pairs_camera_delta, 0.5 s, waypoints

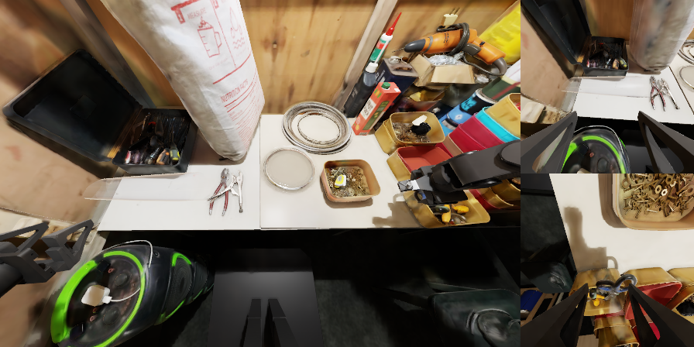R 500 58 491, 18 39 90, -5 -91 41, 59. L -397 109 312, -6 -44 89, 100 -6 4, 88. Base. Camera 576, 0 -50 -87

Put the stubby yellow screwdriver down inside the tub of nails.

R: position x=+114 y=+21 z=-4 rotation rx=+2.8 ry=+0.0 rz=-4.4 grip=-17 | L: position x=+0 y=+0 z=+0 rotation rx=-0.1 ry=+0.2 rz=-0.1 grip=+1 | base forward=+0 left=+0 turn_left=+0.0
